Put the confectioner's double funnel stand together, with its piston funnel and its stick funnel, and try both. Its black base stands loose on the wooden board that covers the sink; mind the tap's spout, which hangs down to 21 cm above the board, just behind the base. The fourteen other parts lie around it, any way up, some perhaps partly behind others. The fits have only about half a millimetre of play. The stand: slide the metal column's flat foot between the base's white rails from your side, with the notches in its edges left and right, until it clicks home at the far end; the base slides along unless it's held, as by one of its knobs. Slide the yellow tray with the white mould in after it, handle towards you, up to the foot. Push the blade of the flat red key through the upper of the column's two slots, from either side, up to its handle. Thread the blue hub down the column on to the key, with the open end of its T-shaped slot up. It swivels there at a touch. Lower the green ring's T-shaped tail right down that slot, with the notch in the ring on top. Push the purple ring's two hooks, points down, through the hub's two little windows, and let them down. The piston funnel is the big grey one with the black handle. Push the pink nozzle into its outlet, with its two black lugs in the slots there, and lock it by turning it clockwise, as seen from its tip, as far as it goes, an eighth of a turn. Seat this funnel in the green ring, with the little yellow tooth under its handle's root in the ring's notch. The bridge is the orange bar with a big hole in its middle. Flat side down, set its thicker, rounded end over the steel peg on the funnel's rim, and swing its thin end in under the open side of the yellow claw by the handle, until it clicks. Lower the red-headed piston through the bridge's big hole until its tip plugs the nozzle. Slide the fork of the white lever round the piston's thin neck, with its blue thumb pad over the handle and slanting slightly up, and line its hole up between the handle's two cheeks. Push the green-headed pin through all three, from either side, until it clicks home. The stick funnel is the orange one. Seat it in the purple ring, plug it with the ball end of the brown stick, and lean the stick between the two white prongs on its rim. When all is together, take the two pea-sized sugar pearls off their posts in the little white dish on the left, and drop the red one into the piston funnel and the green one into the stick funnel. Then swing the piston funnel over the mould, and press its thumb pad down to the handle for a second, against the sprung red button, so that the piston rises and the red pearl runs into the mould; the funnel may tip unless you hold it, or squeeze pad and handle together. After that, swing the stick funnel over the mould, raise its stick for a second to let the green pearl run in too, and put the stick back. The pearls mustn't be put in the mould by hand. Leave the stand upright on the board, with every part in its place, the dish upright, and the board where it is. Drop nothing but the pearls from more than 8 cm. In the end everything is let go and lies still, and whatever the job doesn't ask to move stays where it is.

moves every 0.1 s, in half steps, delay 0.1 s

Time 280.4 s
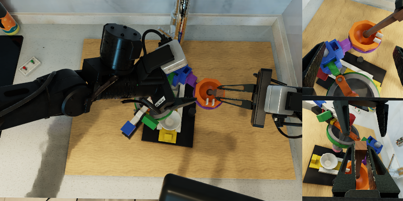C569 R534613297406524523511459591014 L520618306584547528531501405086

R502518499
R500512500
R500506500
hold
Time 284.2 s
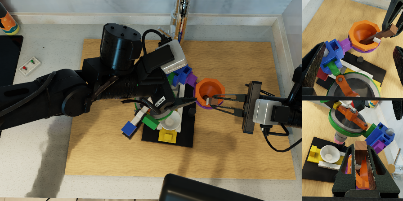C569 R534625297405522524512457589014 L520618306584547528531501405086

R500504500
R500504500
hold
hold
hold
R500500500
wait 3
R500500500500500500518
R500500500500500500518
R500498500502500499514
R502486499
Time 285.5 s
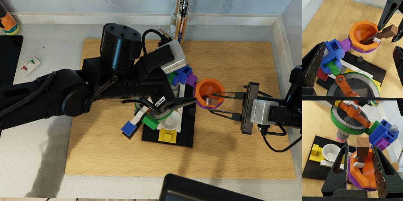C569 R534627297406523523512459590030 L520618306584547528531501405086

R502486501
R501490502
R500494500
hold
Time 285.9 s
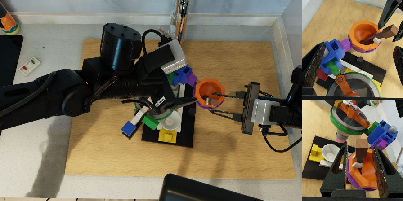C569 R534626297406523523512458590031 L520618306584547528531501405086

hold
hold
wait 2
R517496495 L476500517493490504500
R535490491 L451502534488482508500
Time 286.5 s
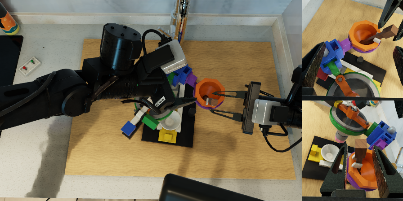C569 R536625297405522523512456589031 L517619308582550529534498406086

R547488489 L421502553484472509490
R547488491 L402502560482466509490
R528494496 L394508560480464512487
R510496499 L393510556480464512492
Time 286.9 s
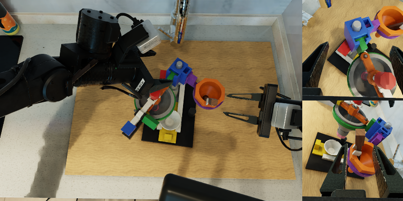C569 R543623296406523524512457589031 L499621319570560538555488418072

L392518552479464514490
L391524550479462514493
L392528546478462512491
L391534542476464513494
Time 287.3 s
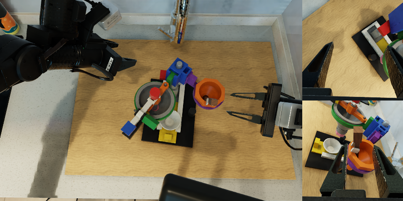C569 R543623296406523524512457589031 L480624327555570544574484434062

L388538539476464513491
L388540539476464513494
L389544534476464513491
L391546532476464513494
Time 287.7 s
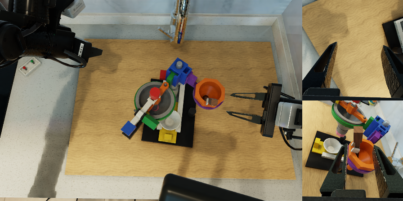C569 R543623295406523524512457589031 L458630334538581544589482457052

L389552526476464513491
L387554525476464513494
L385560521476466513491
L387562520476466513493
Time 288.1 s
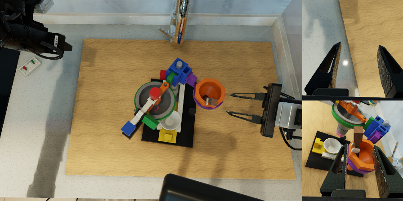C569 R543623295406523524512457589031 L436638339521590539597485482041

L388566516476466513490
L390568514478466512493
L392574509478466510493
L394578506478468510500
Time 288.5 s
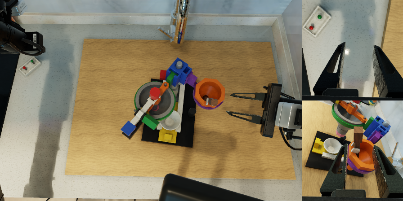C569 R543623295406523524512457589031 L415649341505596529599492507031

L405580503479472508500
L417580500481476507500
L442570499487484506500
L461560502490490503500
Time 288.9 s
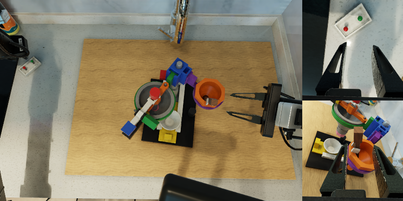C569 R543623295406523524512457589031 L400661342496598519597499524029

L482536501494494502500
L490516501
L498506499
hold
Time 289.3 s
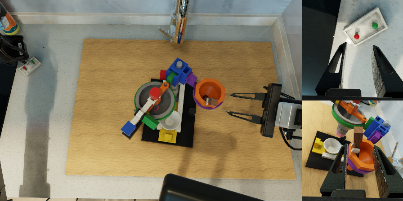C569 R543623295406523524512457589031 L398666342495599516597500526029

hold
L500516500500502500500
L502528501
L505524496
L503520497
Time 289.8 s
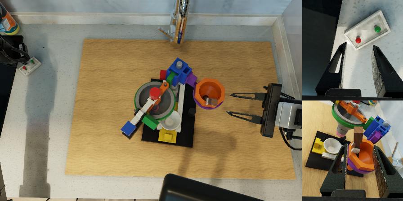C569 R543623295406523524512457589031 L397669342495598517597501526029

L504518501
L502518501
L502518499
L502518499
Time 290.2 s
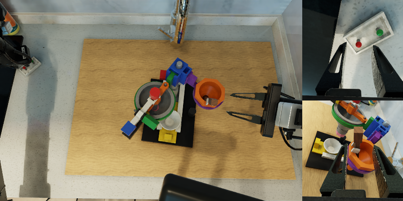C569 R543623295406523524512457589031 L397672342495598517597501525029

L504518501
L504518501
L504514499498500499478
L501508498498500499478
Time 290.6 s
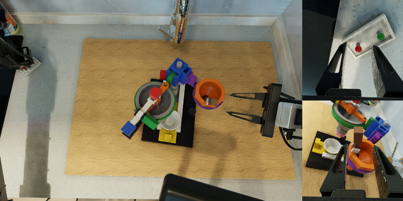C569 R543623295406523524512457589031 L397674343495598517597501526018

L501506498498500499489
hold
hold
L502504499
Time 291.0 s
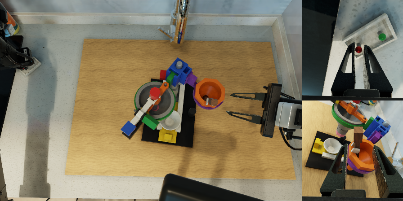C569 R543623295406523524512457589031 L397674342495599516597501526007

hold
hold
hold
hold
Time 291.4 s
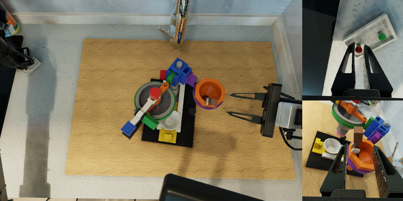C569 R543623295406523524512457589031 L397674342495599516597501526007

L499482498
L498462499
L522434496505516503500
L545416492510532508500
L575410479511546511500
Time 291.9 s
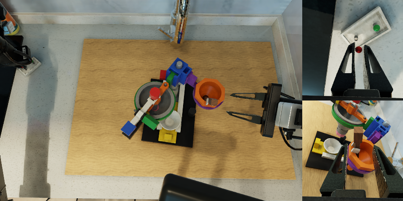C569 R543623295406523524512457589031 L402666340495598517599503511007

L596410474514558513500
L607416467514562513500
L606420463514562515500
L608426462514564513500
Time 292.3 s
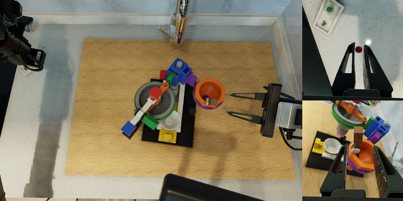C569 R543623295406523524512457589031 L419655335495597524596512473007

L608430462514564513500
L608434462514564513500
L610436462513566511500
L607442460513566511500
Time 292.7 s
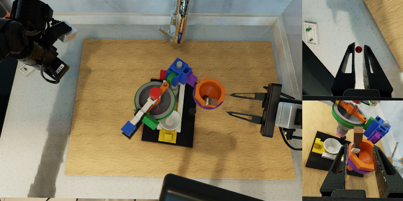C569 R543623295406523524512457589031 L443644327500595532567524430007

L607446458513566511500
L607448458511566511500
L608448462513566511500
L610454462511566511500
